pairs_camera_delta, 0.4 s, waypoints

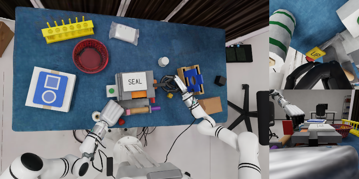R 129 -24 917, -97 8 -22, -9 -99 4, 0, tips -7 102 106, -27 105 139, -26 72 85, -38 80 64, -56 81 57. L -98 120 879, 18 36 92, 61 -77 18, 0, tips 18 100 101, 46 109 131, 41 79 83, 54 82 67, 68 86 54. Camera 949, 25 -6 -97

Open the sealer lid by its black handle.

R: position x=+3 y=-6 z=-71 rotation rx=+0.4 ry=+3.2 rz=+0.1 index index_x=+0 index_y=+0 index_z=+0 | L: position x=-1 y=+5 z=+11 rotation rx=-1.0 ry=-1.6 rz=+0.3 index index_x=+0 index_y=+0 index_z=+0
